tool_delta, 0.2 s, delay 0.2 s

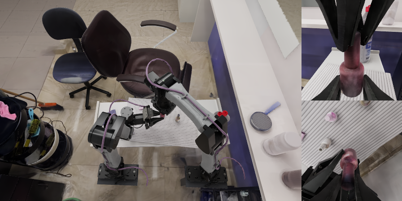R 44 751 345, 1 100 -1, 72 -1 -70, 15. L 37 810 344, 99 2 15, 15 -2 -99, 26. Camera 974, -2 88 48, 100 2 0

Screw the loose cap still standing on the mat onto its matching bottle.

R499500500500499506485 L500500500500500500474
